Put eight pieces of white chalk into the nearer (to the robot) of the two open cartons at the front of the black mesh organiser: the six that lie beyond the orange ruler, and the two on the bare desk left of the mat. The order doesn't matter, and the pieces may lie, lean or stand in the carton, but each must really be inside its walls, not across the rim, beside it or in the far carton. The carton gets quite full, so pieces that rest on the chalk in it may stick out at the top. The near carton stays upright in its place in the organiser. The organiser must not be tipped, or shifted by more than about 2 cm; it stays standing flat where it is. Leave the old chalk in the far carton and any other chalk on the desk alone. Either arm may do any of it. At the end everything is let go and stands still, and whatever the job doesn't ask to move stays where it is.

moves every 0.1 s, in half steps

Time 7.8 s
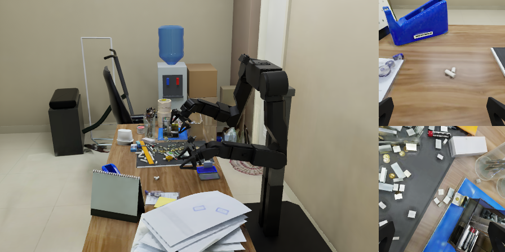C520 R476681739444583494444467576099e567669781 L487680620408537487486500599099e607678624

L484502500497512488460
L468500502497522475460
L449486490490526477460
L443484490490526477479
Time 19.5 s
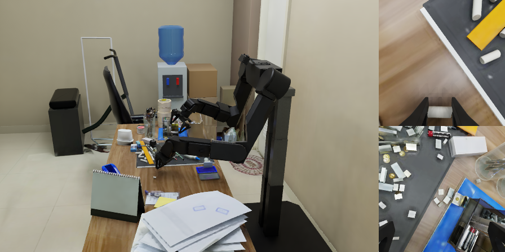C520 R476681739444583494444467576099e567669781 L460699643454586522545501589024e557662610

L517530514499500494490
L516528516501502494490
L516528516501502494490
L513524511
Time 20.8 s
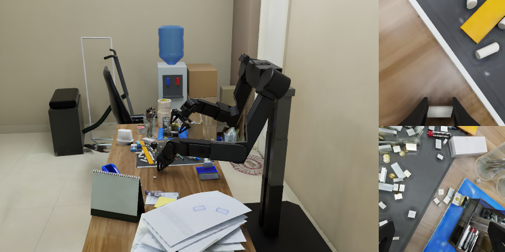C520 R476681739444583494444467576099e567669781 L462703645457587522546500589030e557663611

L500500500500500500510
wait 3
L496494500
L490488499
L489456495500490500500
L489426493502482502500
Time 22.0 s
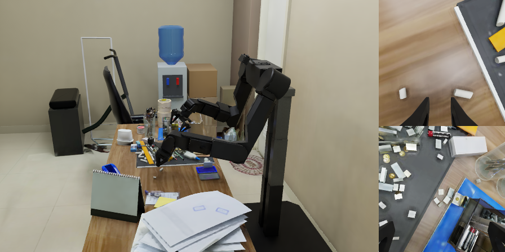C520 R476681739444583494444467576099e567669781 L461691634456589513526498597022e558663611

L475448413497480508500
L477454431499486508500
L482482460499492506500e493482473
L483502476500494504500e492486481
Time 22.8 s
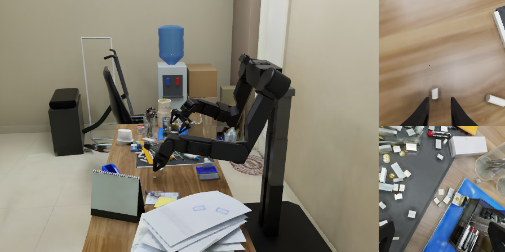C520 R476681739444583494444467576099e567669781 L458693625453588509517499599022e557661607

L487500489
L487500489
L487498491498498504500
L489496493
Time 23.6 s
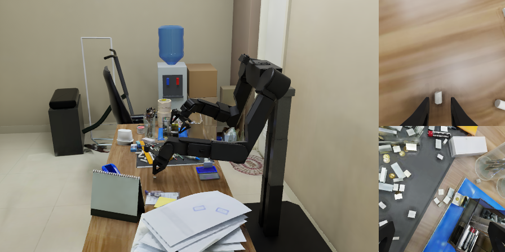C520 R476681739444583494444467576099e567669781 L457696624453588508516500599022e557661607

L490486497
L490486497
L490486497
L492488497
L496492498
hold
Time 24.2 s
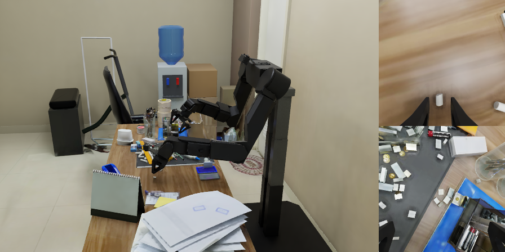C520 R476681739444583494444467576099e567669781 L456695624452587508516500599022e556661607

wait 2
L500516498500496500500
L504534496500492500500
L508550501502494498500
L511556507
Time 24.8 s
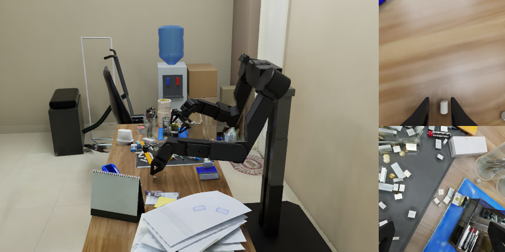C520 R476681739444583494444467576099e567669781 L454697623449586506512501599022e556661607

L517552506501500492500
L520544504501500492500
L517532508
L517526508
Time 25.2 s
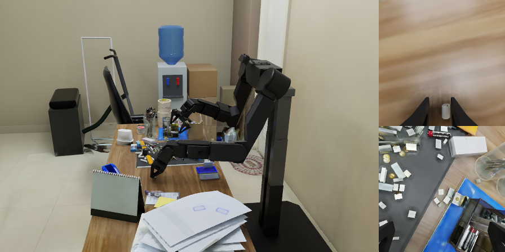C520 R476681739444583494444467576099e567669781 L454700622450586505512501599022e556661608

L517524508
L517524508
L513520507500500496483
L506512505500500498483
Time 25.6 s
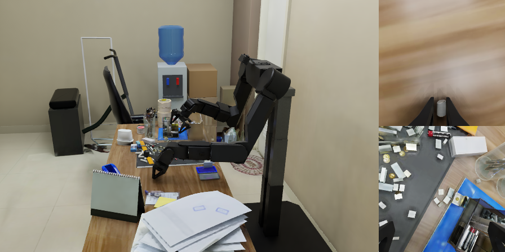C520 R476681739444583494444467576099e567669781 L456703623451587506512500599008e557662608

L502504502500500498494
hold
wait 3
L492494497500500502500
L486486496499500506500
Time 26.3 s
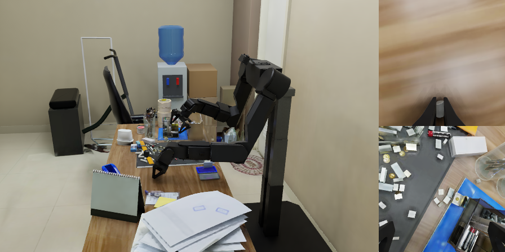C520 R476681739444583494444467576099e567669781 L456703624451587506512500599007e557662609

L480478496499500508500
L476472495499500506500
L478454496
L480436496499500506500
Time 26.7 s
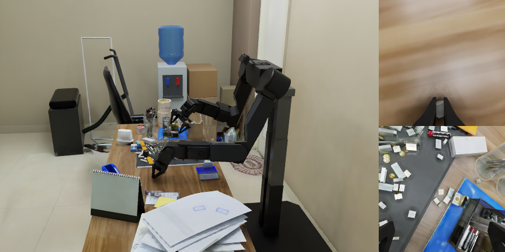C520 R476681739444583494444467576099e567669781 L456702623452588506512500599007e556661608

L480440498499500510500
L476448499501500512500
L480460496501500510500
L480462496501500510500
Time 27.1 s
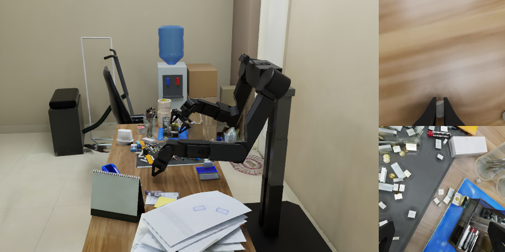C520 R476681739444583494444467576099e567669781 L455700624452587506513500599007e556661608

L481464494501500510500
L483464494501500508500
L484468496499500506500
L490480497
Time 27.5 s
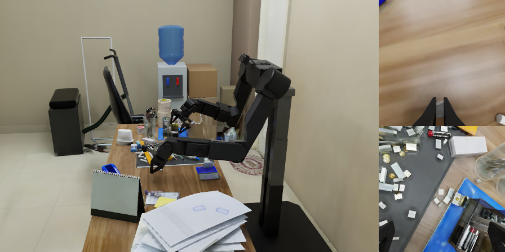C520 R476681739444583494444467576099e567669781 L453696624449586507513500599007e555661608

L498494498
hold
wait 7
L518502516500484500500
L536502536502470498500
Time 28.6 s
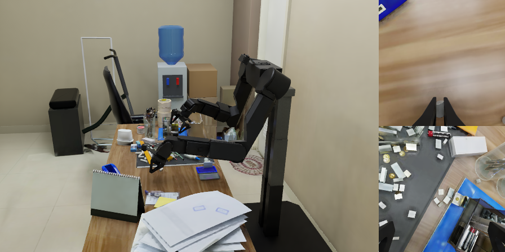C520 R476681739444583494444467576099e567669781 L454693621448585499502503600007e556662610

L552508574506470499500
L556514595506472497500
L553508586506470499500
L548502578506468501500
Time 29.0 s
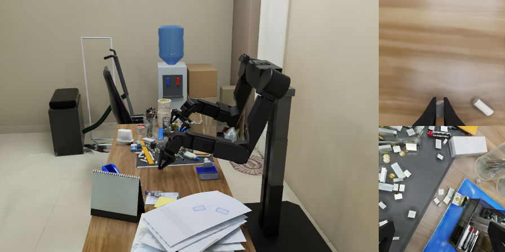C520 R476681739444583494444467576099e567669781 L464694631451586486476502597007e562669623

L550508578506470499500
L546510577506476497500
L535510562504484496500
L523522543504492498500
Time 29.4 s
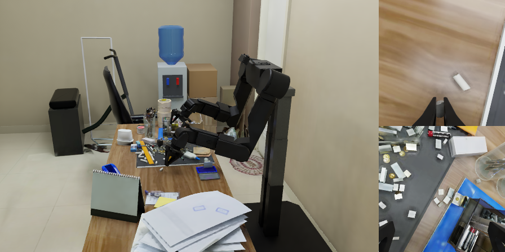C520 R476681739444583494444467576099e567669781 L471694640454586479459500591007e565673634

L517532532502496498500e507504509
L519540526502496496500e506502501
L515538524499500494500
L517540510499498492500
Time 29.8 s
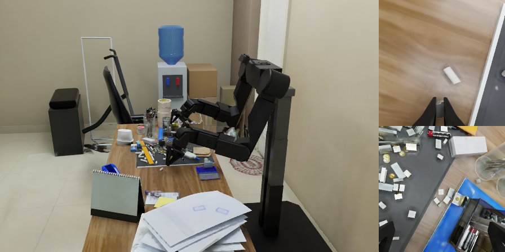C520 R476681739444583494444467576099e567669781 L472696643454586479456498590007e565673635

L517540510499498494500
L516538516501498494500
L518540516501498492500e504502496
L516536520501498494500e500500496
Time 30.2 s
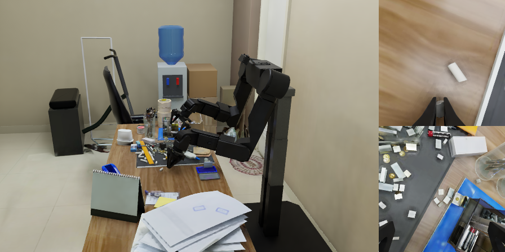C520 R476681739444583494444467576099e567669781 L473700644455587478453498588007e565673635

L512526517499502494500
L510522503
L508520501
L508518503
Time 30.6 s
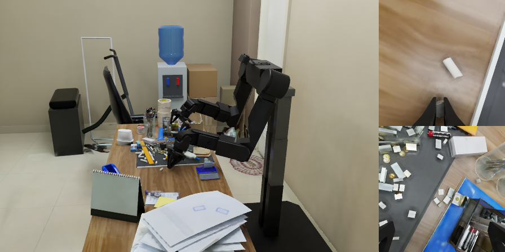C520 R476681739444583494444467576099e567669781 L473701645455587478453498588007e565673635

L508516503
L508516503
L506514503
L506510503
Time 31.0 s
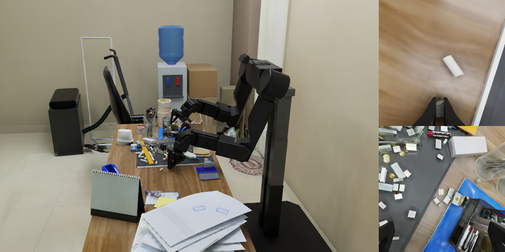C520 R476681739444583494444467576099e567669781 L474702645456587478453499588007e565673635

L504506500
L504504500
L504504500
L502504500
hold
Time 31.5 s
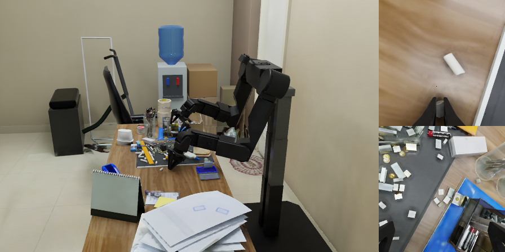C520 R476681739444583494444467576099e567669781 L474703646457587478453499588007e565673635

hold
hold
hold
R492492479496504498460 L500500500500500500513
R485484456490510497460 L500500500500500500513
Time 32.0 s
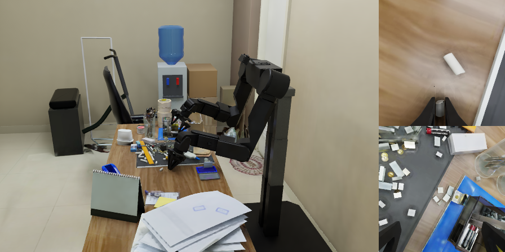C520 R476680739445583495446469578075e565669779 L474703646457588478453499588014e565673635

R472474428484512498460 L496496500500500502510
R469478418484512496460 L492492499
R470484428487512494470 L490488499e482490482
R463492432485512494485e452498444 L490468499499504506500e485490472
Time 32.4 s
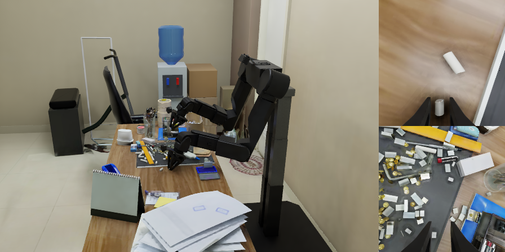C520 R471676726446584492454479586019e558672766 L474703646457588478453499588019e565673633

R457498433485514494500e450494444 L489450495495510510500
R455502435489512493500 L488434497496510516500
R453506430487512493500 L496426483496512522500
R449510432485512494500 L504426466495514526500
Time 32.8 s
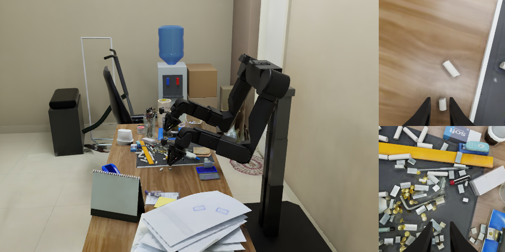C520 R462676714448585489463489592018e549670755 L474694643449584479461499592019e566672627

R448514438487514493500 L517436454495514526500
R450516442487514491500 L524448444495512524500
R448512438487512493500 L527450441496512522500
R448512442487514493500e450470456 L528452433496512522500
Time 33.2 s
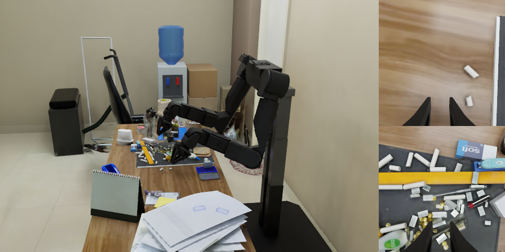C520 R452678703450585486472499596018e541667744 L478687633437576483471497596019e576672615

R448514442487514493500e448466462 L528452433495512524500
R448516440489512491500 L530452433495512524500
R453516432487512491500 L529454435496512522500
R456520429485510490500 L530452431494510521500
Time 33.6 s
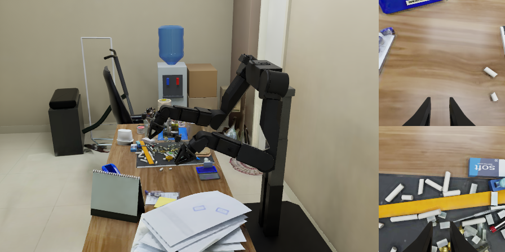C520 R442679693450585484482508598018e532660736 L484682620426566487480497598019e589669601

R458526441485510490500e454456465 L528452433494510521500
R463530452489510491500e454456475 L527456441494510519500
R475524471499506494500 L519466458494506513500
R489528473497502494500 L515470470497506512500
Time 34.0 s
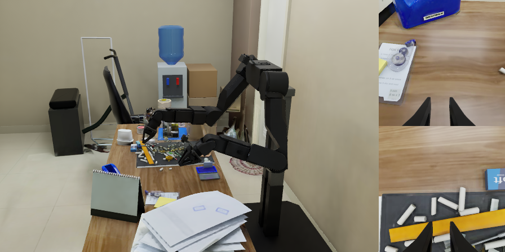C520 R434683686452586482489515598018e526654731 L488677610420559490487498599019e599665592

R495532471 L511470477499508512500
R496532477 L515472470497504512500
R496526481e484482502 L511474475497504510500
R496516483e481482504 L510476485499504508500
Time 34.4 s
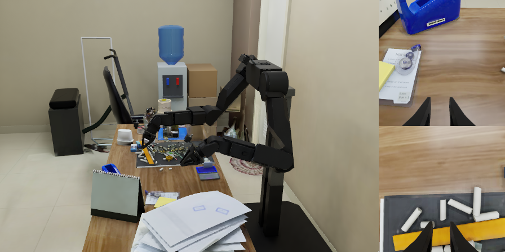C520 R434689681454586479490519598018e524652729 L491675605417555493490499600019e604662588

R492512495 L506476487497504508500
R491514507 L506476487497504508500
R493516505 L507480489499504508500
R494514499500502498500 L507480487499502508500
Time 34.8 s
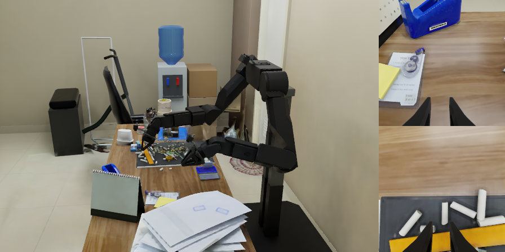C520 R433692681453586480489516598018e523651729 L492674602415552494493499600019e606660585

R494510497e485484506 L505480490499502506500
R496504498e485486508 L502480498
R493498507 L500482500
R490500517 L500484504
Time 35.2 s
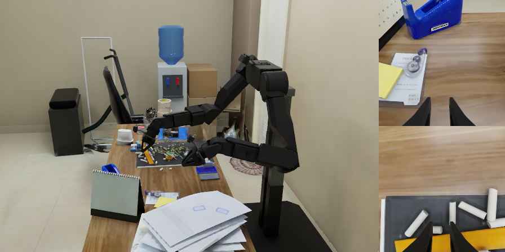C520 R434693678454586479489518598018e522649729 L492673601415552494493499600019e607659585

R492500517 L500484504
R493498513 L500484504
R495498510 L500488502
R495498506 L500494500
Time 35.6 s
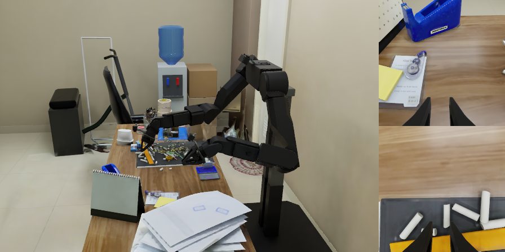C520 R433693680454586480490517598018e521649730 L492672602414550495493499600019e607659585

hold
hold
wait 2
R500516500
R500528500
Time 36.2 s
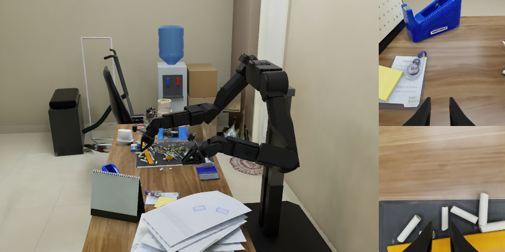C520 R432694681452586481490517598018e521649730 L492671602414550495493499600019e608659585

R504532500
R506528497
R503520494
R505518492496502498500
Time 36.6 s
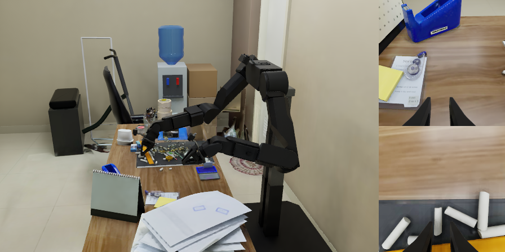C520 R432699682453586482490515598018e521648730 L492671602414550495493499600019e608659585

R503512490
R504508486e492490503
R503506488e489490505
R500506498
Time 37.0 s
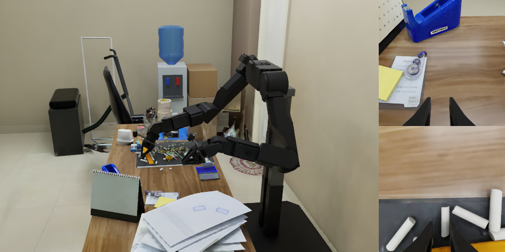C520 R433701680454586479490518598018e520647730 L492671602414550495493499600019e608659585

R499510506
R500508504
R500506500
R502504498
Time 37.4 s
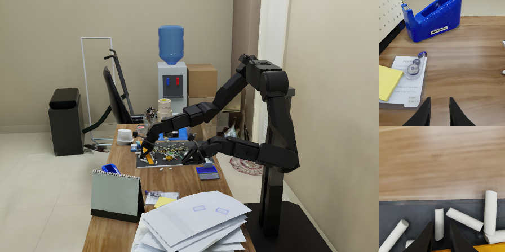C520 R432702681453586481491517598018e519647730 L492671602414550495493499600019e608659585

R502504498
R502504496
R504504498
R504504496
R504504496
R504504496
R502502496
hold
R502502496
R502502496
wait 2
R502502498
R502502500500500500488
R502504500500500500488
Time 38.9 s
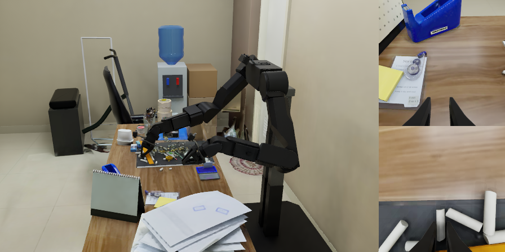C520 R432702681453586481491517598009e519647730 L492671602414550495493499600019e608659585

R502504498500500500495
hold
R494496499500500502500
R488486499499500506500
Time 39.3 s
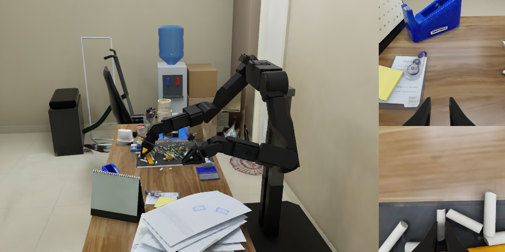C520 R432702681452586481491517598008e519646730 L492671602414550495493499600019e608659585

R484478498499500506500
R480472498499500506500e483480506
R482440496e484482514
R481410506505498507500
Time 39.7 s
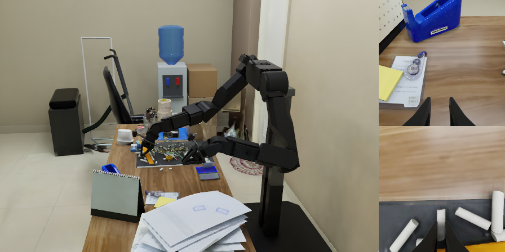C520 R432698679454587480492518598008e518645730 L492671602414550495493499600019e608659585

R477422510503500512500
R478452502501498512500
R488478499501498506500
R490482503
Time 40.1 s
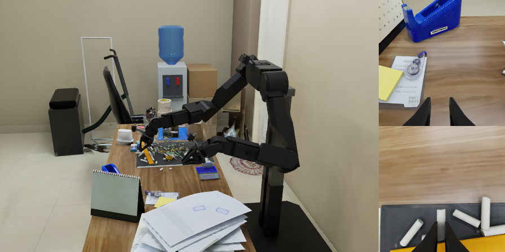C520 R431693680452585480491518598008e517645732 L492671602414550495493499600019e608659585

R490480501
R490480501
R490482503
R492486503
R496492504
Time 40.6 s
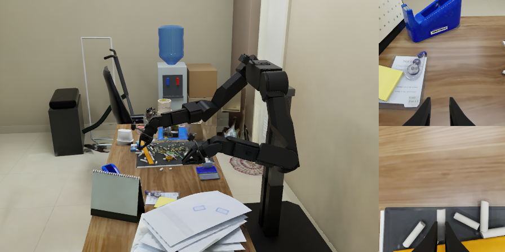C520 R430690680450584480490517598008e517644732 L492671602414550495493499600019e608659585

R498498504
R500500502
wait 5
R516486518504488498500
R532470536508478499500
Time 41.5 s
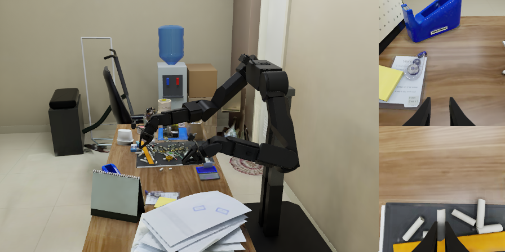C520 R431687682452586480485515598008e517645736 L492671602414550495493499600019e608659585

R536464556510474503500
R544472557510472501500
R534476536506478501500
R534476534506476501500
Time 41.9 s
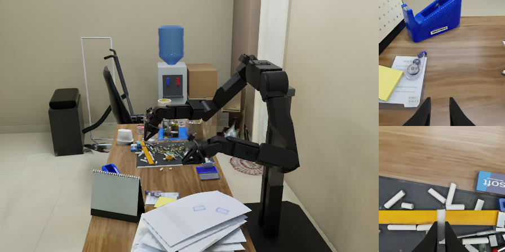C520 R437681693456587478468507595008e520648751 L492671602414550495493499600019e608659585

R542480539508472497500
R538490542506478497500
R535496550506480497500
R543496547506474497500
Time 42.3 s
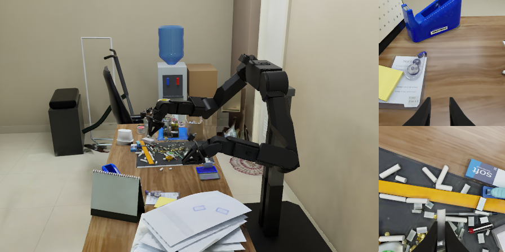C520 R444677702461589477452502588008e522648763 L492671602414550495493499600019e608659585

R537500544506478497500e513488568
R536500554508480497500e512480572
R538496555510472497500
R531490546506478499500
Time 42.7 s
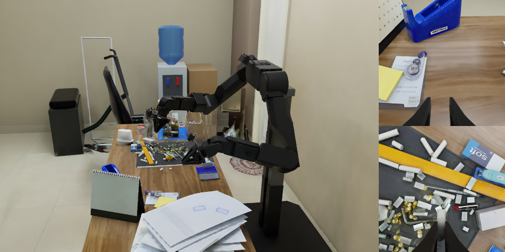C520 R450676713466591476438497578008e525644777 L492671602414550495493499600019e608659585

R531494552508480499500
R543496549509472495500e515464568
R537500550507478495500e511460566
R529496562510480497500
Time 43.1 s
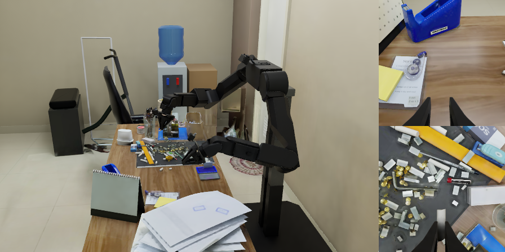C520 R458677724473594478426495567008e528638789 L492671602414550495493499600019e608659585

R529482551508476499500
R528484541506478501500
R529486549508478499500e510448553
R534486554508474497500e512438558
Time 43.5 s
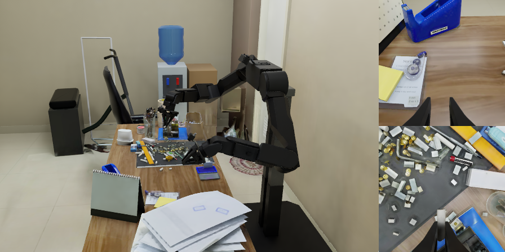C520 R464675734478595479415492552008e531631799 L492671602414550495493499600019e608659585

R526486557510478499500
R524486553508480499500
R533488548508474497500
R527488545506480499500e512450536
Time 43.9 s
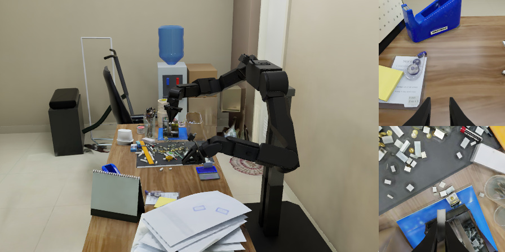C520 R470673745482597482407490536008e534622807 L492671602414550495494499600019e608659585

R520486557506482499500e514442538
R525484561510474497500
R519488550508480497500
R510490555506482497500
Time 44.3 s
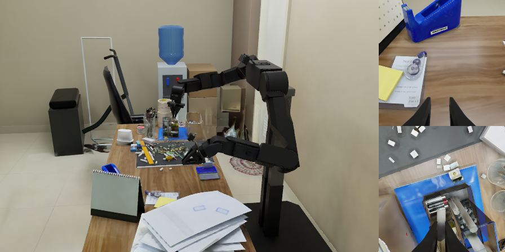C520 R475671755485598486403488521008e537614813 L492671602414550495493499600019e608659585

R509490561506476497500
R501492566508486499500
R494492572510488499500
R497492562508482497500e501472508
